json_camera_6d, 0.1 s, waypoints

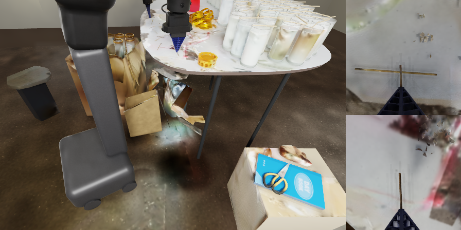R 17 -291 813, -7 66 75, 96 -16 22, 1. L -143 -622 1148, 13 71 70, 8 69 -72, 1. Camera 387, 5 -72 -69
{"right": {"position": [0.017, -0.291, 0.813], "rotation": [-0.265, -0.736, 0.622, 0.962, -0.157, 0.224], "gripper": 0.001}, "left": {"position": [-0.143, -0.622, 1.148], "rotation": [0.989, -0.144, -0.032, 0.078, 0.692, -0.717], "gripper": 0.001}}

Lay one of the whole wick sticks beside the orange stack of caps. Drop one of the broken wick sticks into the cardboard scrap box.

{"right": {"position": [0.020, -0.296, 0.812], "rotation": [-0.261, -0.737, 0.624, 0.964, -0.160, 0.213], "gripper": 0.000}, "left": {"position": [-0.143, -0.625, 1.142], "rotation": [0.989, -0.139, -0.041, 0.067, 0.690, -0.720], "gripper": 0.000}}
